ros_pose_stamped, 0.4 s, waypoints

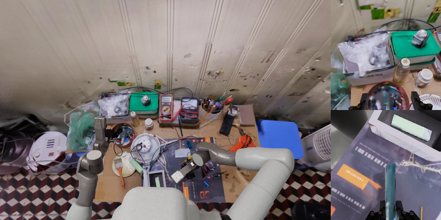R 240 -138 73, -19 28 -94, 85 53 -1, 17. L 472 223 273, 81 -15 -56, -16 -99 2, 70. Camera 55 -35 1292, 44 -2 -90, -6 -100 -1
right_pose: {position: {x: 0.2400, y: -0.1376, z: 0.0730}, orientation: {x: -0.481, y: -0.860, z: -0.079, w: 0.153}}
right_gripper: {position: 0.0168}
left_pose: {position: {x: 0.4715, y: 0.2232, z: 0.2728}, orientation: {x: 0.881, y: -0.068, z: 0.465, w: 0.048}}
left_gripper: {position: 0.0702}

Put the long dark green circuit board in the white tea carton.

right_pose: {position: {x: 0.2216, y: -0.0271, z: 0.0927}, orientation: {x: -0.247, y: -0.954, z: -0.043, w: 0.166}}
right_gripper: {position: 0.0021}
